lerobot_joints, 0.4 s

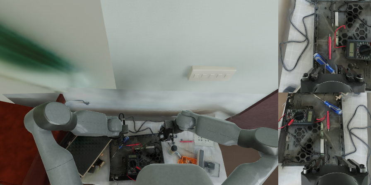R joints 35 38 -94 106 43 -28 -41, 394 -111 131, -4 34 -94, 99 11 0, 29. L joints -54 -68 123 -109 -83 26 10, 372 109 124, 1 -18 -98, -99 -11 1, 29. Camera 51 41 1301, 50 -2 -87, -1 -100 2
{"right_j1.pos": 35.5, "right_j2.pos": 38.5, "right_j3.pos": -94.1, "right_j4.pos": 106.0, "right_j5.pos": 42.9, "right_j6.pos": -28.2, "right_j7.pos": -40.5, "right_grip.pos": 33, "left_j1.pos": -54.4, "left_j2.pos": -68.3, "left_j3.pos": 122.7, "left_j4.pos": -109.1, "left_j5.pos": -82.7, "left_j6.pos": 25.6, "left_j7.pos": 10.2, "left_grip.pos": 33}

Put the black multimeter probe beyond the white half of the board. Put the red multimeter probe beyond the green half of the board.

{"done": true}
